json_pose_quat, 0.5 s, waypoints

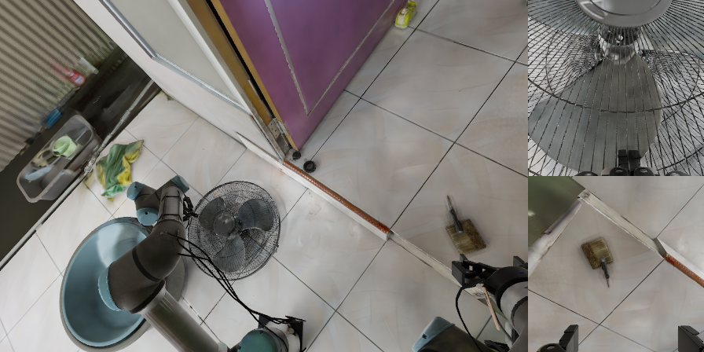R 263 -228 590, 49 1 -87, -1 100 1, 88. L 463 766 110, -8 -37 -93, -97 25 -1, 3. Camera 152 -11 1350, 35 32 -88, 10 -95 -31
{"right": {"position": [0.263, -0.228, 0.590], "rotation": [0.252, -0.005, 0.968, 0.005], "gripper": 0.088}, "left": {"position": [0.463, 0.766, 0.110], "rotation": [0.148, 0.599, -0.778, 0.123], "gripper": 0.003}}

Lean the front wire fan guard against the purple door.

{"left": {"position": [0.444, 0.690, 0.311], "rotation": [-0.060, 0.609, -0.790, -0.047], "gripper": 0.000}}
